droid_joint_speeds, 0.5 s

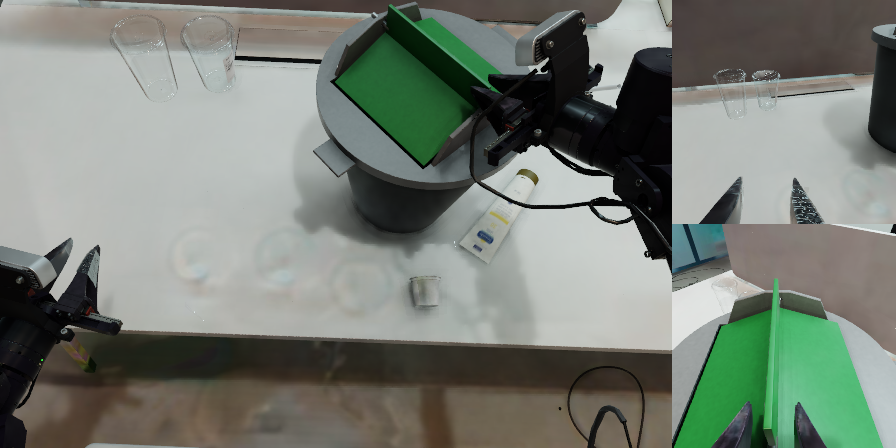R joints 6 90 91 -24 -32 -14, 453 -158 348, 70 63 -33, 66 -75 0, 24. L joints 19 30 26 -6 30 6, 274 303 243, 97 -19 -17, -20 -98 -1, 32. Camera 56 10 793, 44 0 -90, 4 -100 2

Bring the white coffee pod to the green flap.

[-0.08, -0.06, 0.10, -0.18, -0.08, -0.04, 0.71, 0.00, 0.00, 0.00, 0.00, 0.00, 0.00, 0.63]
